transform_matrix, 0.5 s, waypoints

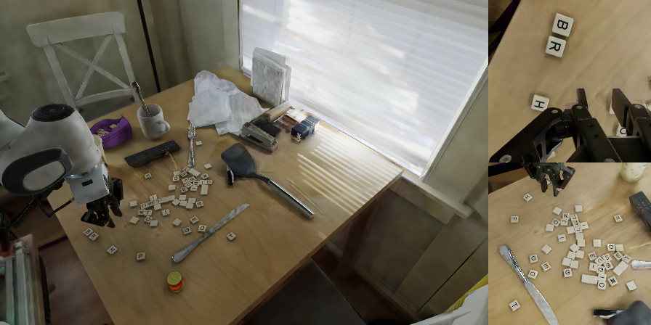R 283 228 45, 3 1 -100, 71 71 2, 32. Camera 352 -373 732, 33 63 -70, 88 -48 -1
matrix: -0.706 0.708 0.025 0.283 0.708 0.706 0.007 0.228 -0.012 0.023 -1.000 0.045; gripper: 0.032

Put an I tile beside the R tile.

matrix: -0.980 0.200 -0.001 0.409 0.200 0.980 0.001 0.213 0.001 0.001 -1.000 0.037
